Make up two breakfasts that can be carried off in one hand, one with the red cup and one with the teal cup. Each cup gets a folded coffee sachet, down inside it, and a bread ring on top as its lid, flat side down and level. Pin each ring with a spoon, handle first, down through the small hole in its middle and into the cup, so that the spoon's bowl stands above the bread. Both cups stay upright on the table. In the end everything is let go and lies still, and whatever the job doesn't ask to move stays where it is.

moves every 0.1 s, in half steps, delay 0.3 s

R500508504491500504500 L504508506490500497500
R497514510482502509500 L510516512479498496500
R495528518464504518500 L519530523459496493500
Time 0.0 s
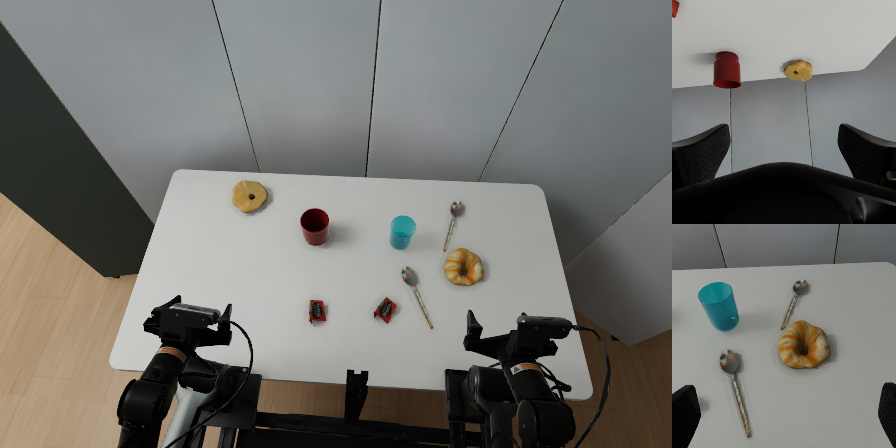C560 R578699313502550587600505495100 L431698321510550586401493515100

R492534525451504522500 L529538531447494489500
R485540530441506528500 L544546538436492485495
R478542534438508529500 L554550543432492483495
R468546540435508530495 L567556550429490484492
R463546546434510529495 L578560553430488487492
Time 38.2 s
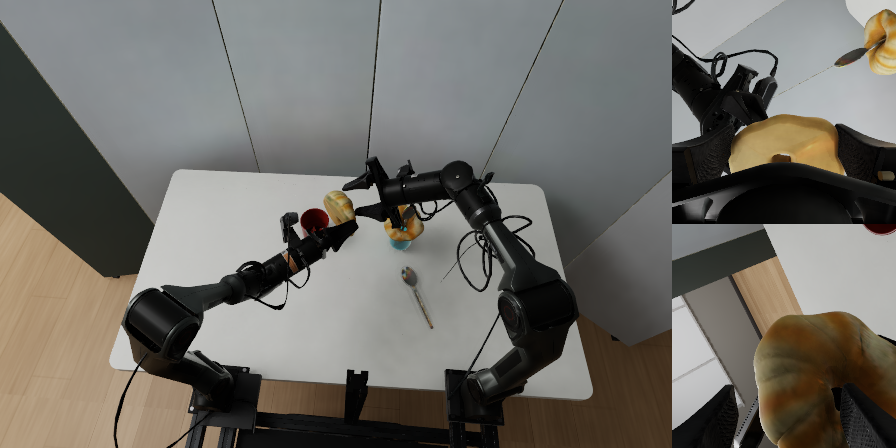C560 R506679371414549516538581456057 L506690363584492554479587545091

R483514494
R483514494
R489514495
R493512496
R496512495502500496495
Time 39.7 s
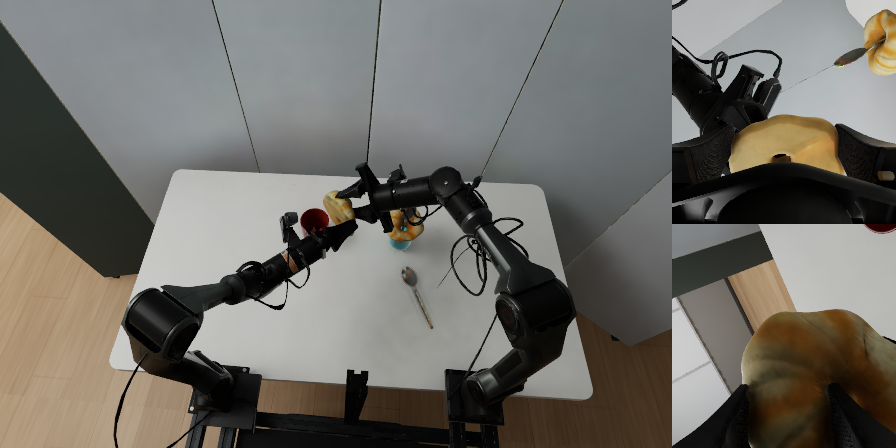C560 R502681369415550517540581457041 L506690363584493554480588544091

R499500497497500501506
hold
hold
hold
L500498500502500501514
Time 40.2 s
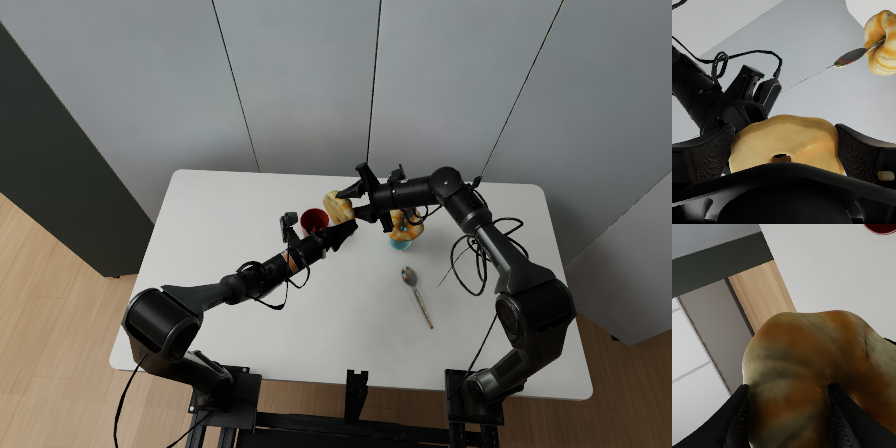C560 R502681370415550517540581457040 L506690363584493554480588544091

L500498500502500501510
L500498500500500500506
hold
hold
hold
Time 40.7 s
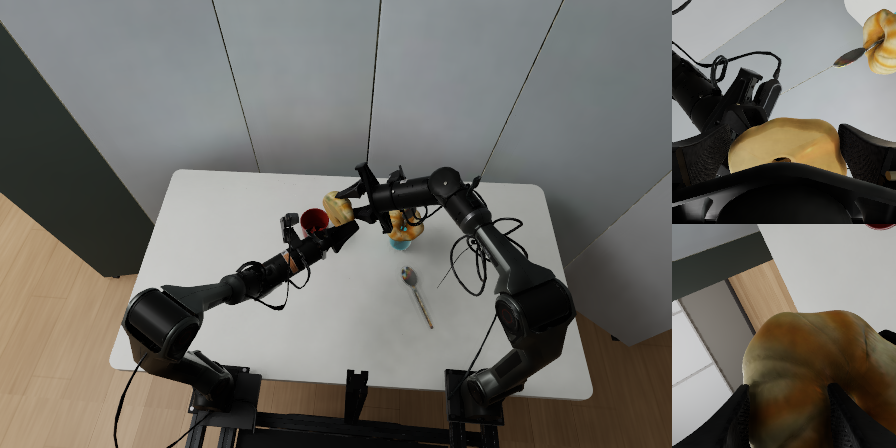C560 R501681369415550517539580455040 L506690363584493553478586546099

L488504485
L479508467
L456512450
L439512444
R496508507505500491500 L432504465504494497500
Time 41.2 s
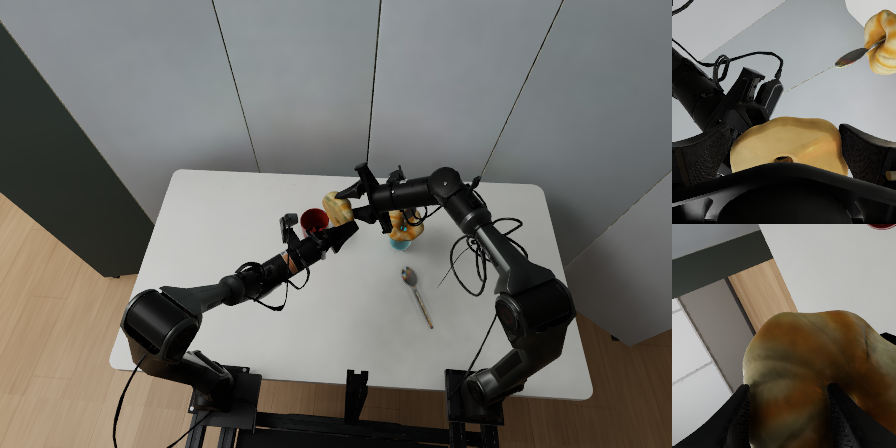C560 R501681369415550516539581456040 L505690361584493553479587545099

R489516512509500482500 L431498490504490497500
R480530530517500466500 L422486525508480497500
R472538542525502455500 L413476552510470498500
R466548554533504445500 L397468569513462497500
R461554559536504442500 L387462577513456497500
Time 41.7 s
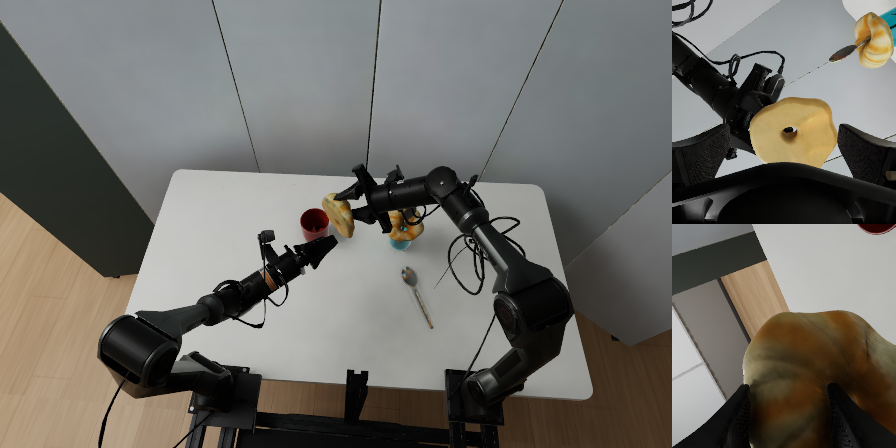C560 R500683369418555516544579458040 L493690355582491557478586546099

R459558562539504441500 L379456580515454497500
R459560562542506440500 L375452578517456497500
R457562561545506442500 L371450576516456499500
R457562561547506443500 L370450575514456498500
R457564559548506446500 L370456571512458499500
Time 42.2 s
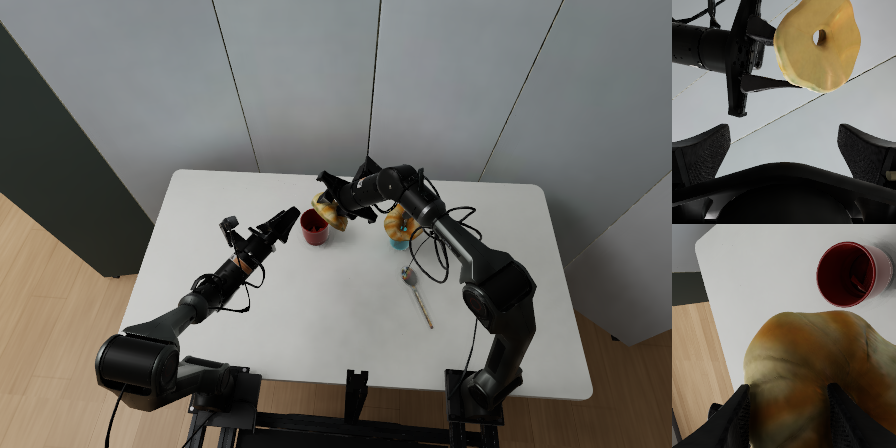C560 R492696378444578529574563475040 L471682369562483576466582546099

R458566557548506446500 L367462571509460500500
R461568550550506447500 L374468566507464499500
R466568545550506447500 L384474560504468500500
R471562539547504452500 L409486546503476499500
R475552532543502459500 L428494535501482498500
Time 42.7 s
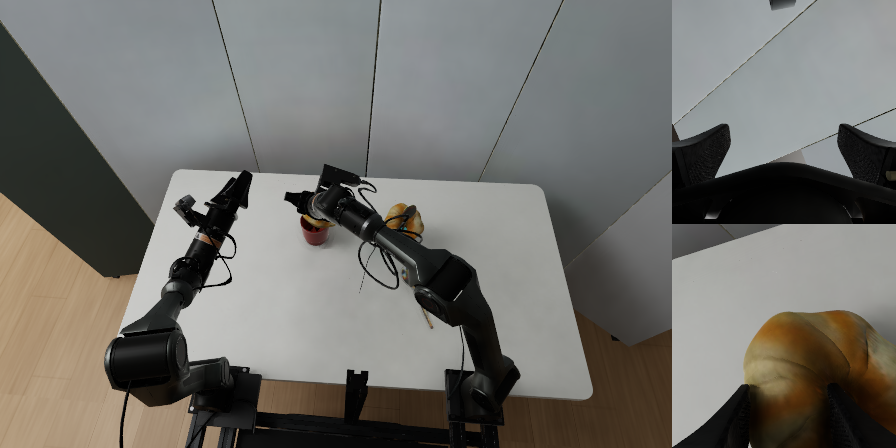C560 R482713388479582553594532489040 L444671384537473589453577543099

R483534525535502471500 L455504522496488498500
R487518520529502479500 L476508512496494498500
R493498514519502489500 L485512508495496497500
R497486510513502496500 L487512507495496497500
R498480508509502500500 L489512508495498497500
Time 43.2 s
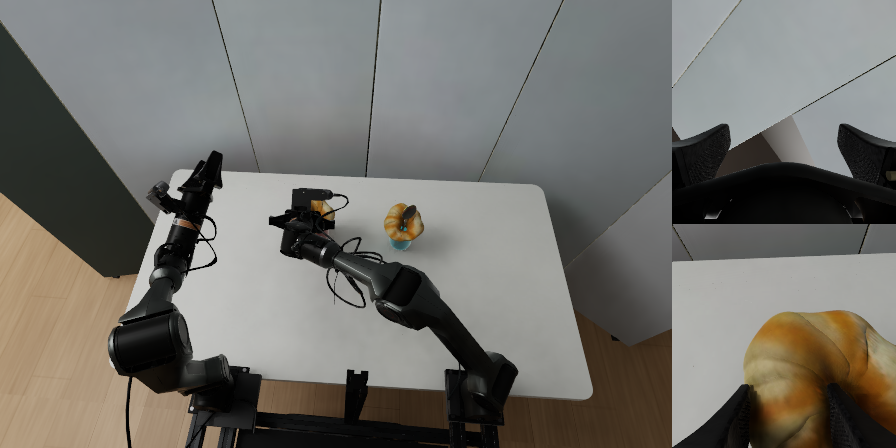C560 R476730393502569573600503494039 L430666391526470592446574540099

R496480507508502502500 L489512508
R495482504506500501500 L490510506
R495484504506500501500 L495510504
R496486503 L498506504
R499490502
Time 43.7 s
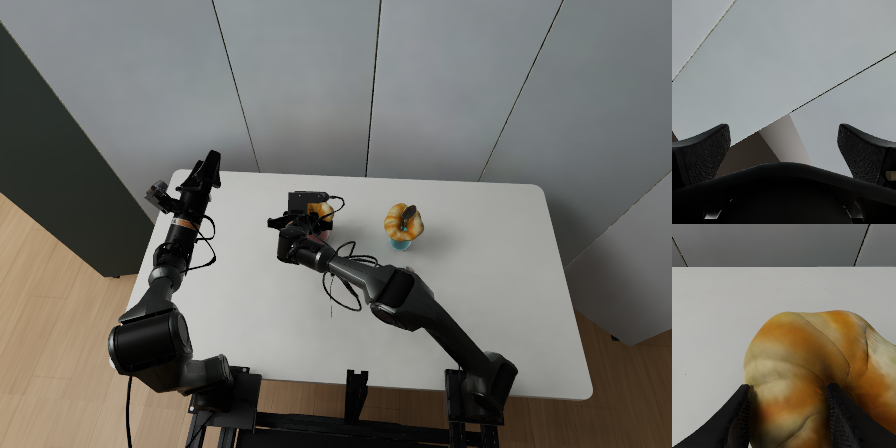C560 R476731394505565576600500494039 L429666391525470592447575539099

R499494502
hold
hold
hold
hold
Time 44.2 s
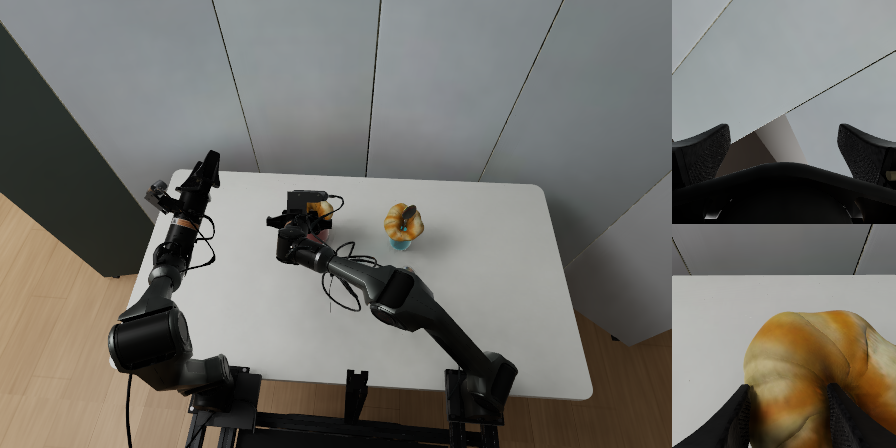C560 R475729395504563577600500494039 L429667392524471593447576537099

R501510498500498500500
R499518497500496500500
R499524497500494500500
R496518498500494500500
R496514500
R496512500
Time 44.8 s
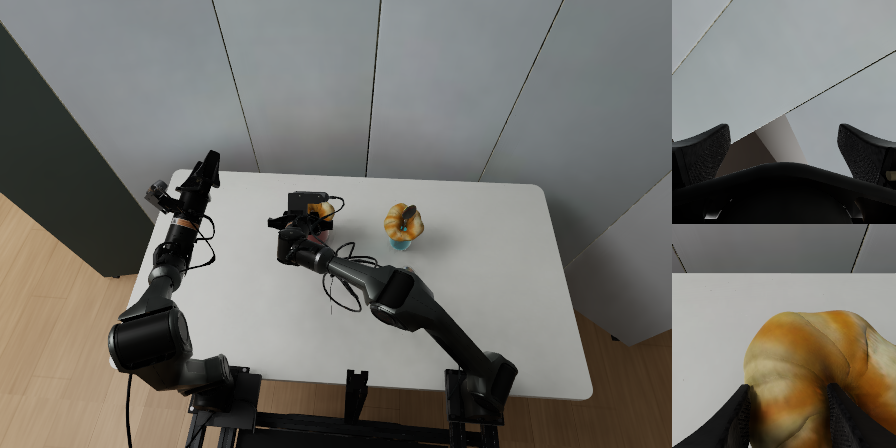C560 R476731394505563577600499494039 L429667392524471593447576537099

R497516501
R498518499
R498516499
R498514499
R498510499498498499521
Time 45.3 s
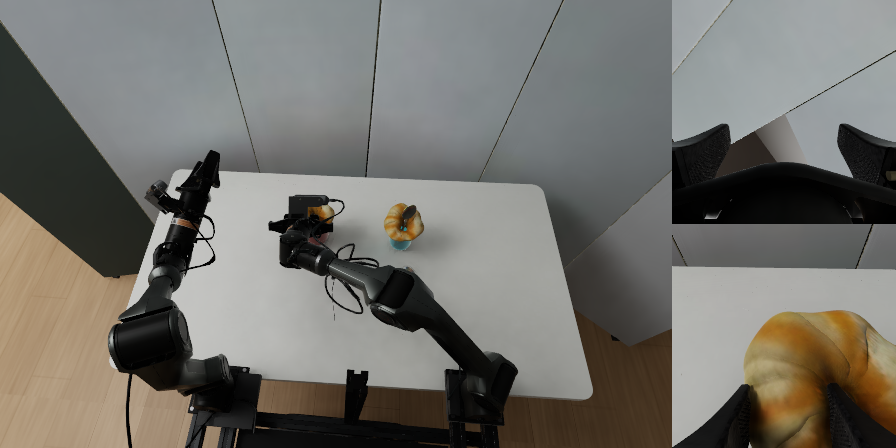C560 R476733394504563578600499495039 L429667392524471593447576537099

R498510499498498499521
R498510499498496499511
R498510499
R500508500
hold
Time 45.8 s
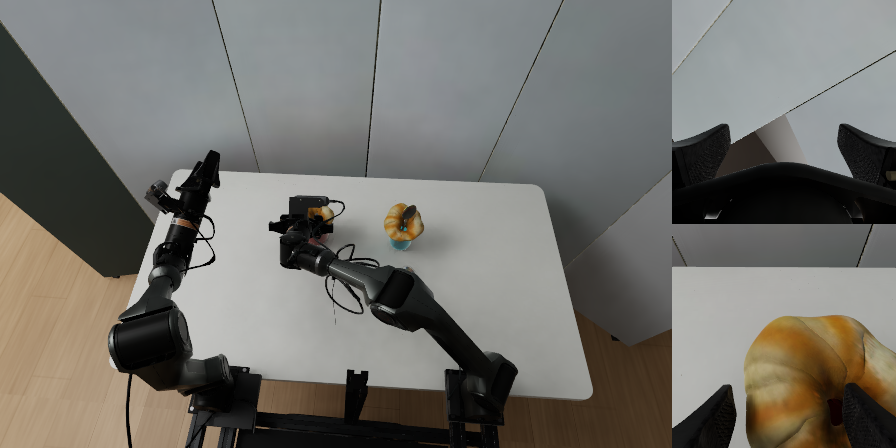C560 R476734394504563578600500495059 L429667392524471593447576537099

hold
hold
hold
hold
hold
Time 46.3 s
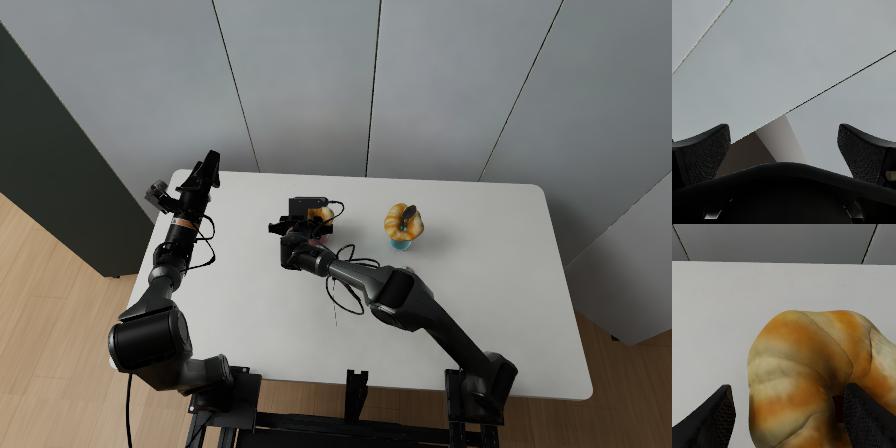C560 R475735394503563577600499497060 L429667392524471593447576537099

R499478493
R499458488
R500434482
R501416476
R522424466490502502500
R542440461482500500500
R572472438470494493495
R591496418462488487495
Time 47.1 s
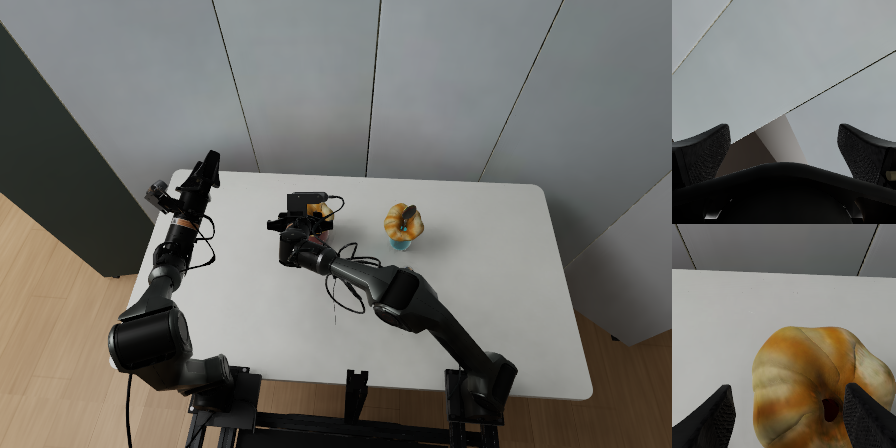C560 R476727392502564577600498499060 L429667392524471593447576537099

R604518407458486485492
R603528400458484485492
R599538398458482485492
R598542400460480486492
R600548405462480487492
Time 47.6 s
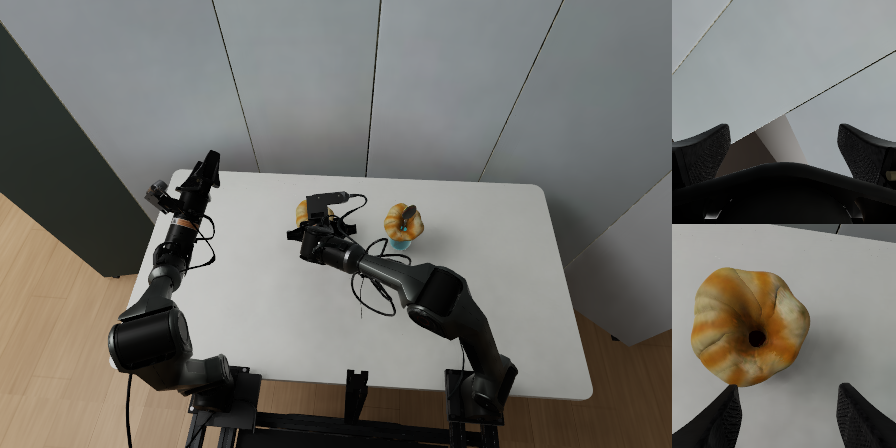C560 R492722377504579562599490506051 L429667392524471593447576537099

R600550410461482489492
R602556415462484492492
R602558419461484493493
R603562429462486499500
R605564439462488503500
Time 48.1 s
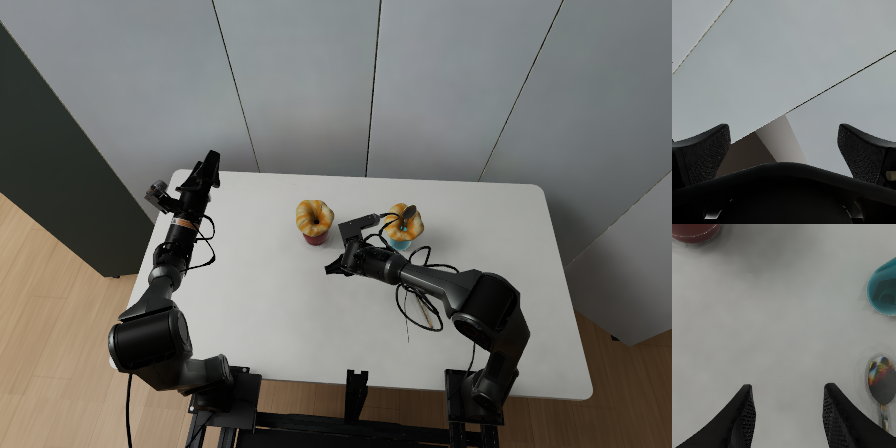C560 R515731357507592538595482524036 L429667392524471593447576537099

R596562466469494509500
R587558488476498512500
R572548517486504515500
R565542535492508516500
R550534539495508513500
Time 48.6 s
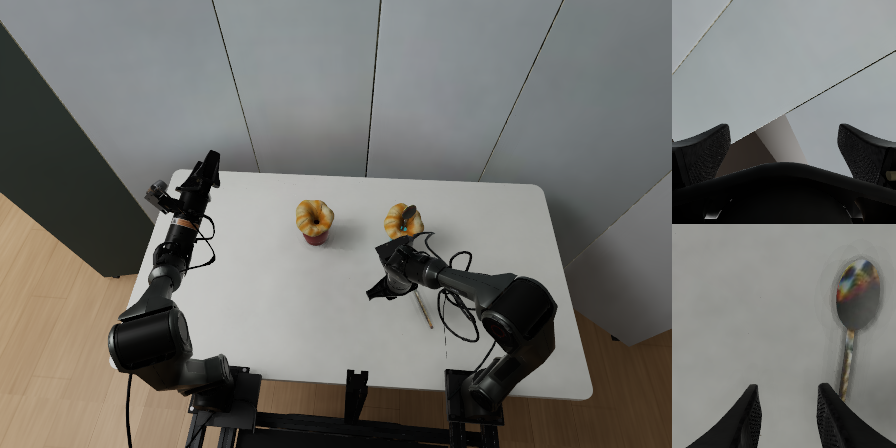C560 R539744344507599513592489536030 L429667392524471593447576537099

R538528535499508511500
R520518519499506506500
R507510508500504504500
R500506500
R498504499
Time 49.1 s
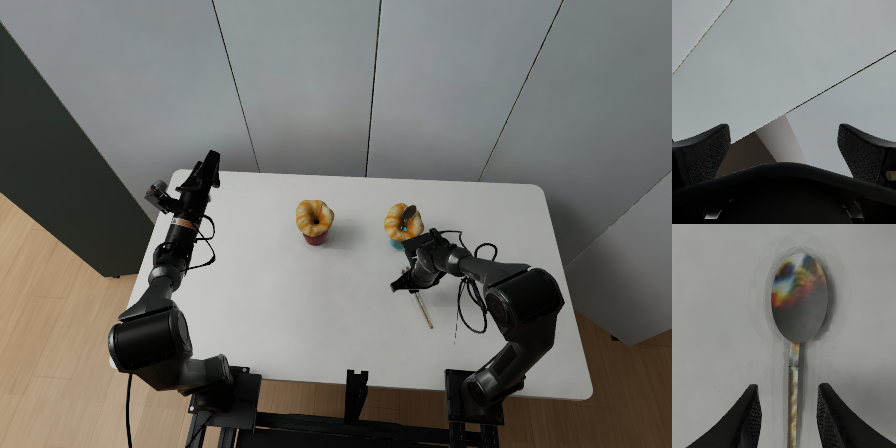C560 R551751351499600508594498534030 L429667392524471593447576537099

R498504499
R498504499
R498504499
hold
hold
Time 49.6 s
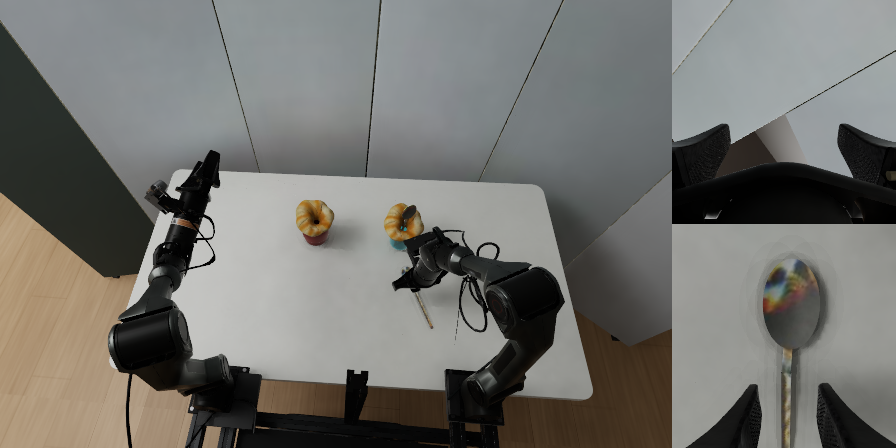C560 R552752351499600508594499534030 L429667392524471593447576537099

hold
hold
R500516500
R500530500
R500526500
R500524500
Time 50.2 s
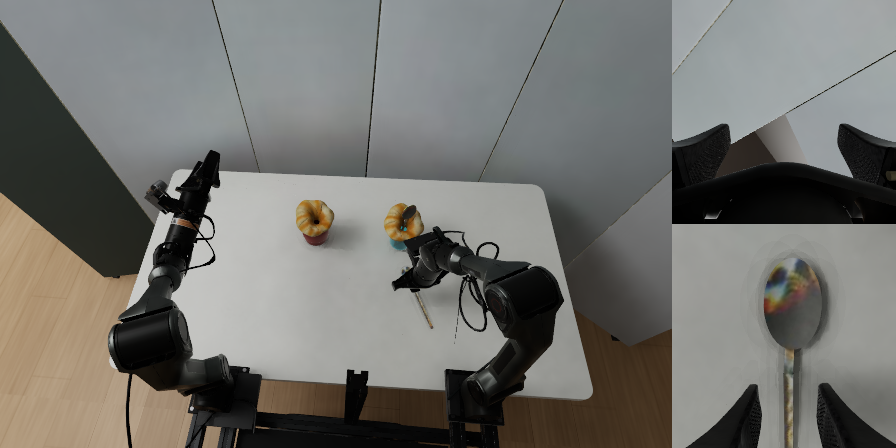C560 R552752351498600508595499533030 L429667392524471593447576537099

R502522501
R502524501
R500516500
R500514500
R500514500
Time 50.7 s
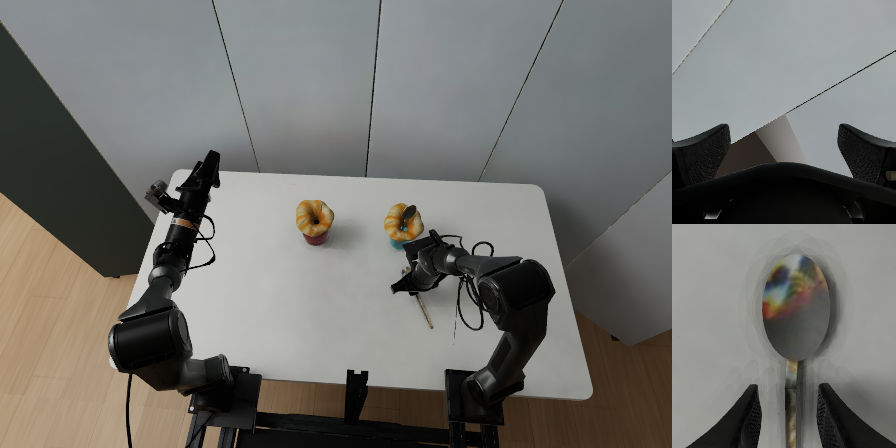C560 R551758351498600508595500533030 L429667392524471593447576537099

R502516501
R502516501
R502514501
R502508501
hold
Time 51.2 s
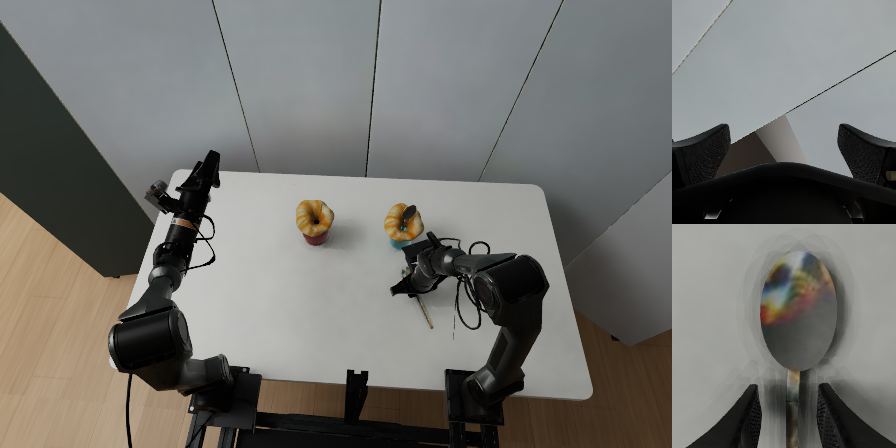C560 R551761351497600508595500533030 L429667392524471593447576537099

R502500501498500499495
R502500501498500499495
R502500501500500500492
R500498500500500500492
R500498500500500500492
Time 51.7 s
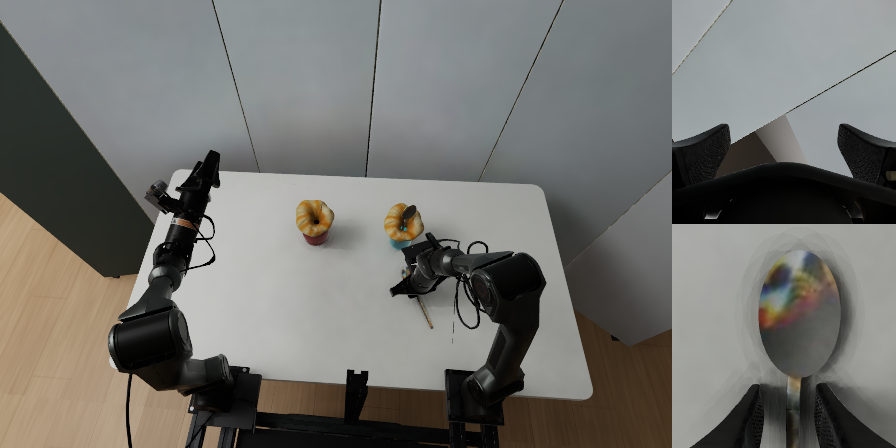C560 R551763351497600507595500532027 L429667392524471593447576537099

R500498500500500500492
R500498500500500500493
R500498500500500500494
R500498500500500500495
R500498500500500500495
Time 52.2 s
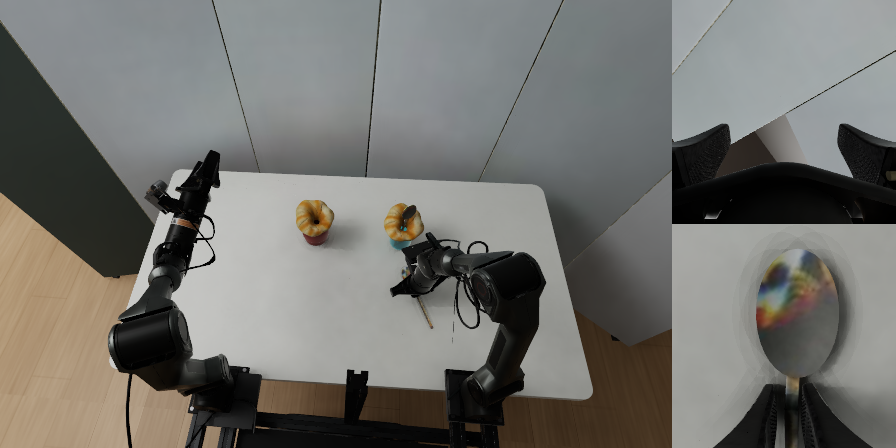C560 R552763351497600507595500532012 L429667392524471593447576537099

R499498502500500500495
R499498502500500500495
R499498502500500500506
hold
hold
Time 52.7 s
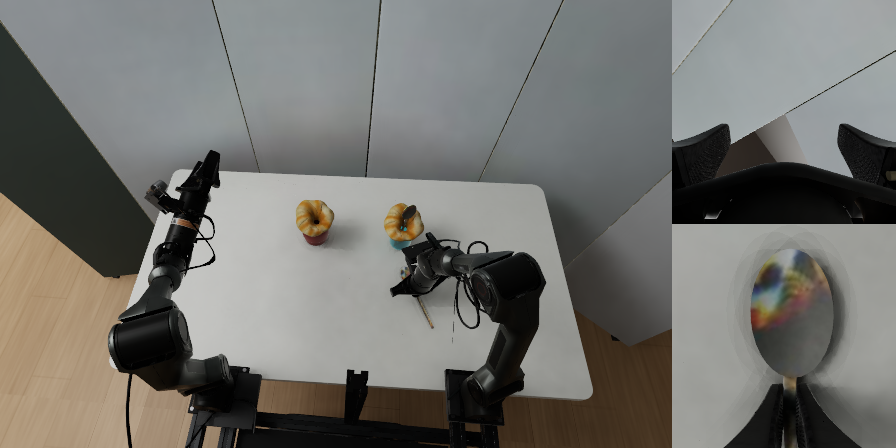C560 R552763351497600507595500532007 L429667392524471593447576537099

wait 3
R500480500
R498462499
R481450488503498504500
R466446478505496507500
R432444465511490517500
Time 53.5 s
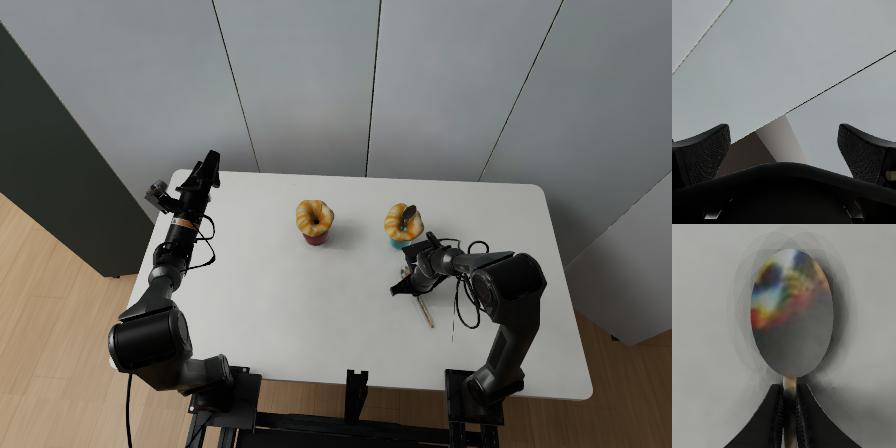C560 R552761351498600507595500532007 L429667392524471593447576537099

R408444455514488525500
R388438468521486533500
R378430492530484538500
R378422523536486539500
R382416543539488538500
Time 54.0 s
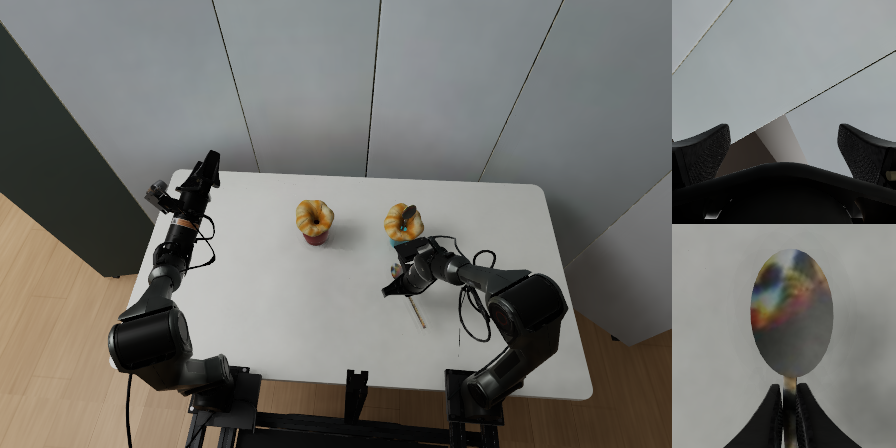C560 R541749347488598514593506537007 L429667392524471593447576537099

R388410562542490537500
R392404575546492537500
R399400583548494533500
R405400589547496531500
R413404592548498529500
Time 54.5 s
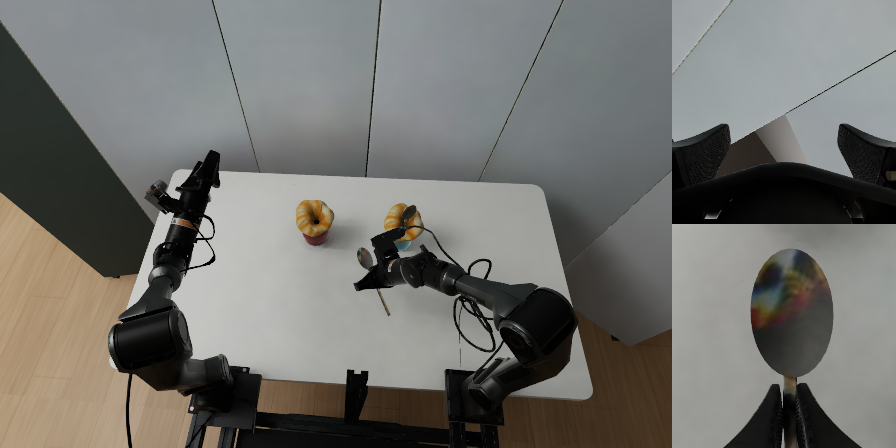C560 R518734353462586534586519548007 L429667392524471593447576537099

R418406595549500527500
R422404600550502525500
R426402601553504525500
R429404605555508524500
R434408608558512523500
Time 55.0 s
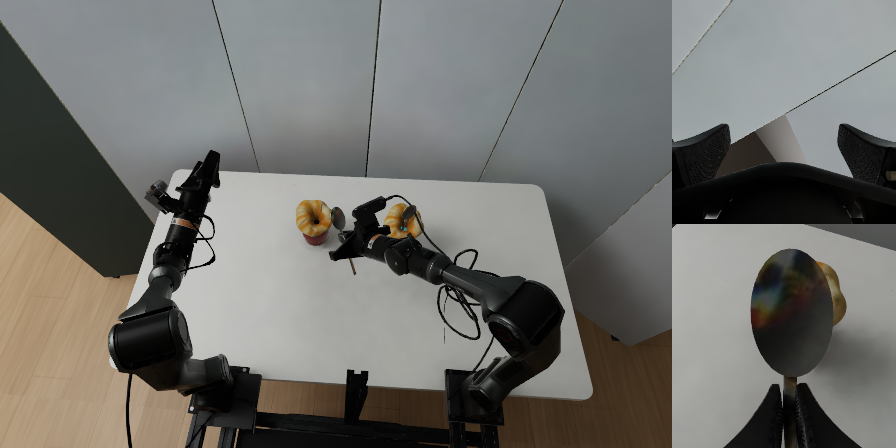C560 R500715371446562557581519555007 L429667392524471593447576537099

R440432600555516519500
R448452588553518516500
R458482560540516509500
R468502537530516507500
R479502519519510503500
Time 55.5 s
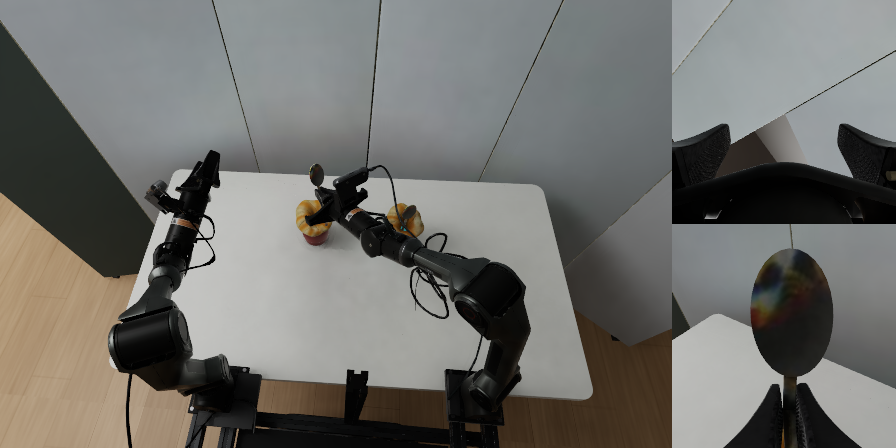C560 R486700393444529577582511556007 L429667392524471593447576537099

R489496508513506502500
R496488503508502502500
R497486501505502503500
R496488500505502503500
R496488500505500503500
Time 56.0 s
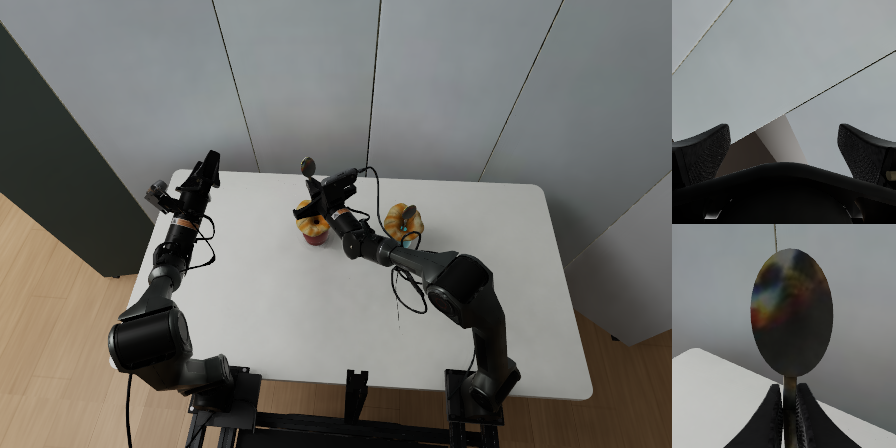C560 R481702400449517584586506551007 L429667392524471593447576537099

R496492498
R498496499
hold
hold
hold
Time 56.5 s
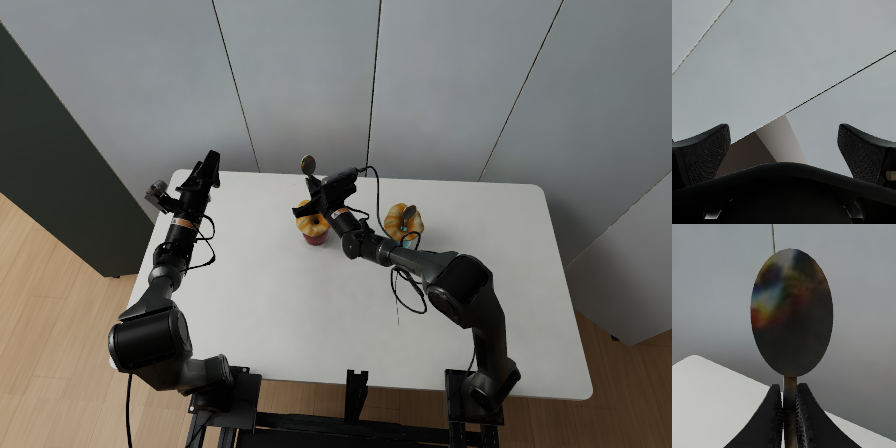C560 R481700401449514585586506550007 L429667392524471593447576537099

hold
hold
hold
R501514498
R501526498
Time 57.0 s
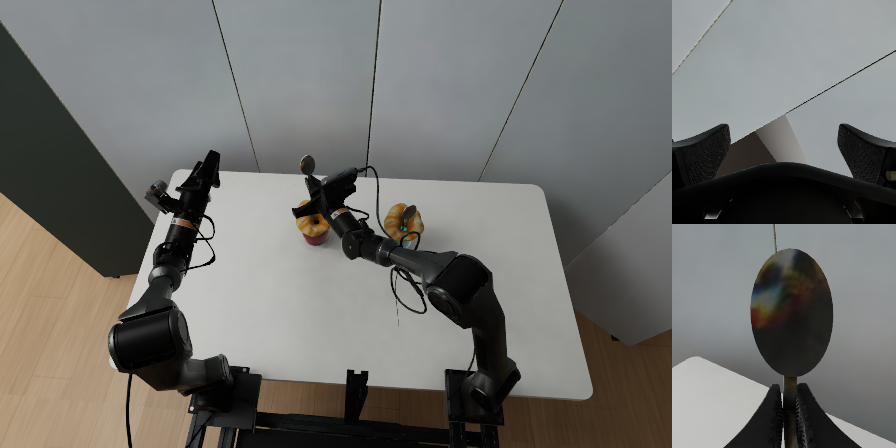C560 R481700400449514585586506551007 L429667392524471593447576537099

R502536496
R503542495
R503542495
R503540495
R503538495
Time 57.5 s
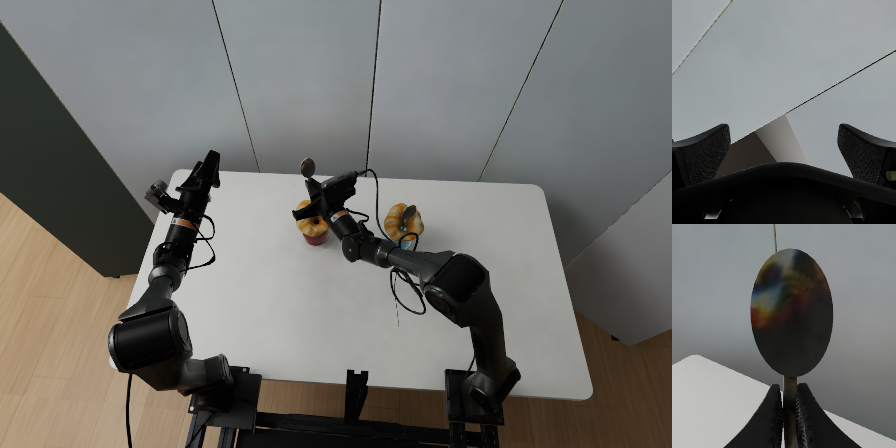C560 R481703400449513585586506551007 L429667392524471593447576537099

R504538493
R504540493
R504540493
R504544493
R504546493
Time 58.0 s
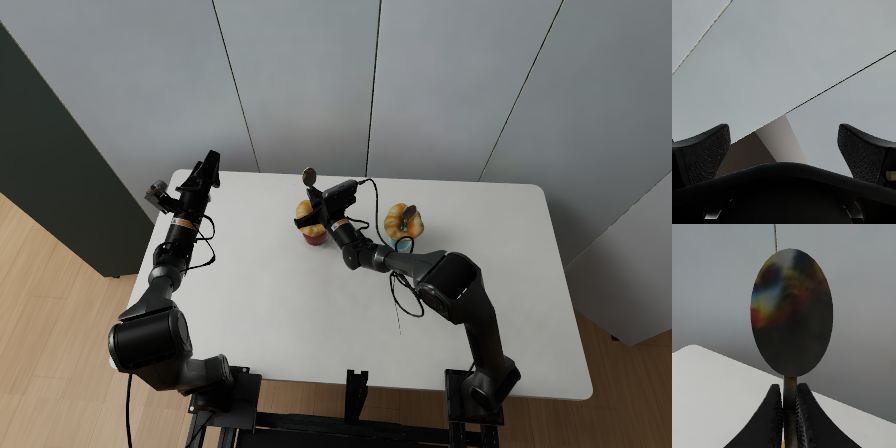C560 R481711399449514585586506551007 L429667392524471593447576537099

R504546493
R504544493
R503536495
R503524495
R505520496
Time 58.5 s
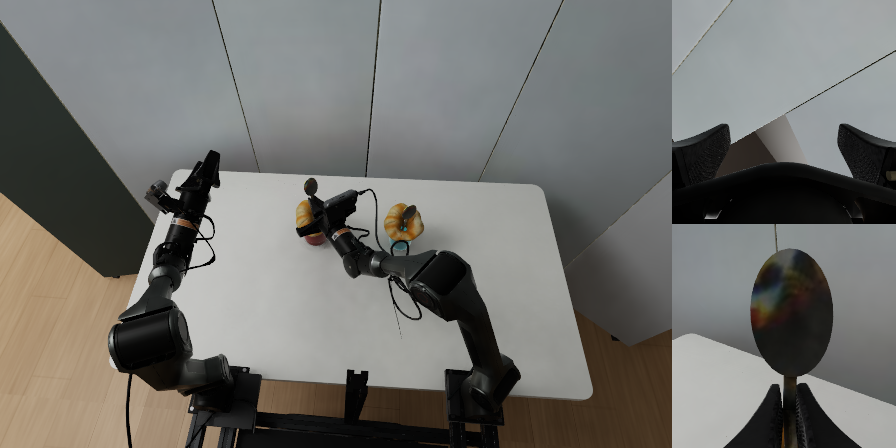C560 R482720398449514585586506551007 L429667392524471593447576537099

R504518497
R504522497
R505524496
R505524496
R505520496
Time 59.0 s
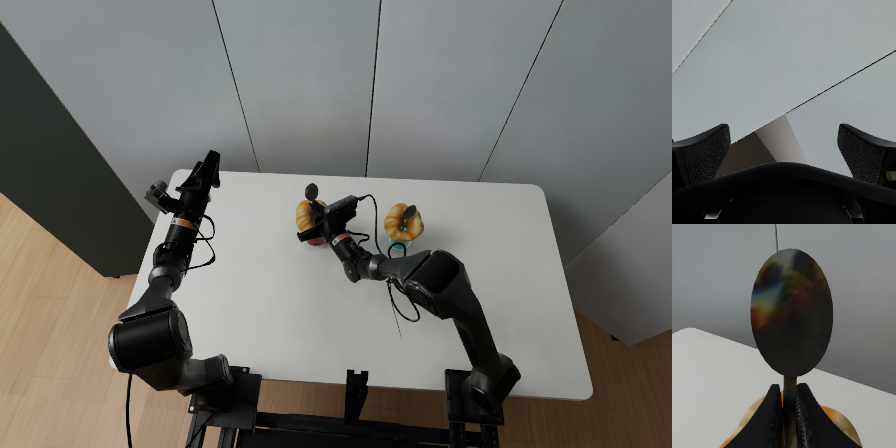C560 R482724398449513585586506551007 L429667392524471593447576537099

R504514497
R502508496
R504506497499500497523
R504506497499500497523
R504506497498500499513
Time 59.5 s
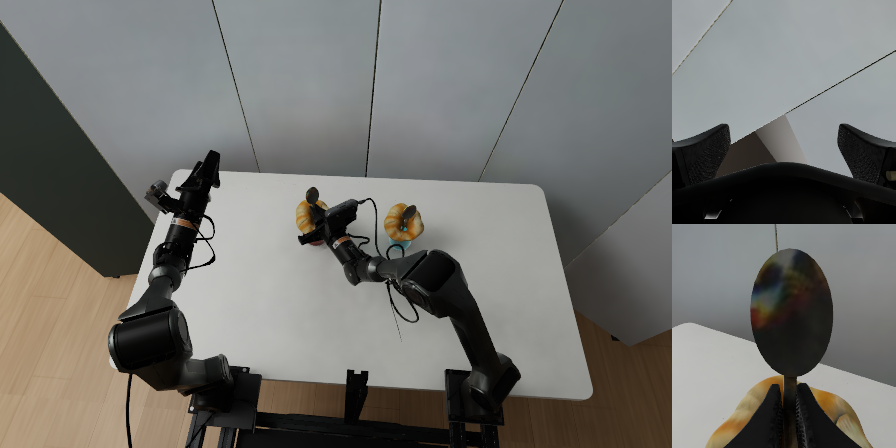C560 R482727397449513585586506551007 L429667392524471593447576537099

R503504499
hold
hold
hold
R500500500500500500515
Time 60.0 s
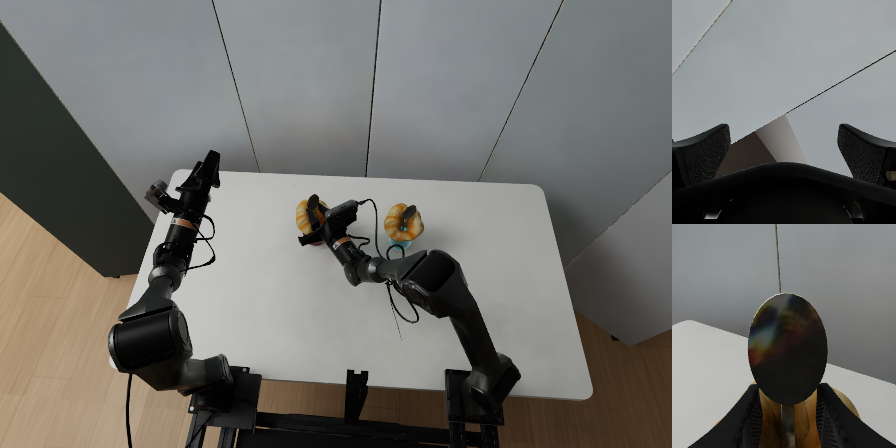C560 R482728397449514585586506551030 L429667392524471593447576537099

R500500500500500500515
R502500501500500500507
hold
hold
hold
